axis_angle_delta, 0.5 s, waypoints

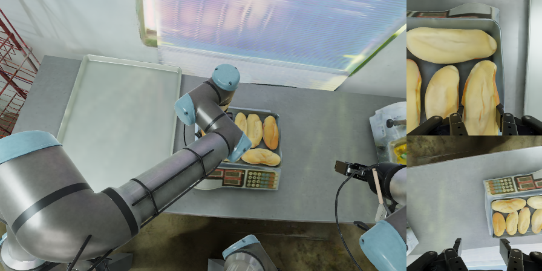R 359 -419 419, 45 -7 -89, 13 99 -1, 61. L 568 -80 147, 1 0 -100, -4 100 0, 48. Camera 165 26 972, 40 -9 -91, 6 -99 13

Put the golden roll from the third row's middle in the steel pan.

right position: 0.0 0.0 0.0; gripper: 6.1
left position: 0.0 0.0 -1.0; gripper: 4.7
